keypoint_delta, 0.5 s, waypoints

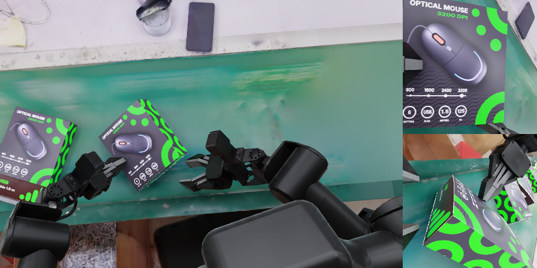R -34 1007 80, -84 55 -4, 22 41 89, 53. L -214 1007 104, 55 70 45, 63 1 -77, 0. Camera 1080, 0 98 18, 100 0 0

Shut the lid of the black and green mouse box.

R523501485459427516507509550 L499506498498503496498504496
